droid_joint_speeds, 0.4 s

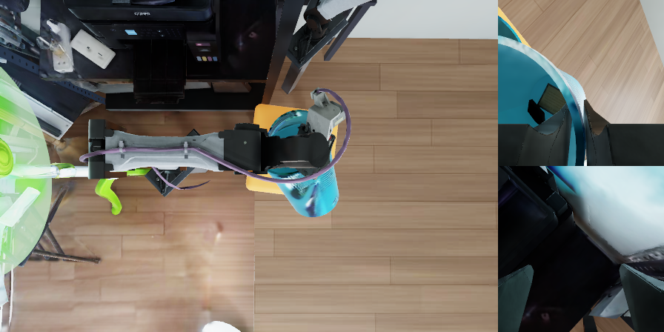R joints 21 59 75 -52 17 11, 271 -253 853, 83 1 -56, 1 -100 1, 87. L joints -134 79 73 -29 -5 -57, -293 25 804, -50 -65 -58, -76 0 65, 11. Camera -178 173 1404, 1 -2 -100, -69 -72 1

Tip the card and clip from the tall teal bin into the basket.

[0.00, 0.00, 0.00, 0.00, 0.00, 0.00, 0.00, 0.11, 0.44, -0.40, 1.10, 0.77, -0.38, 1.00]
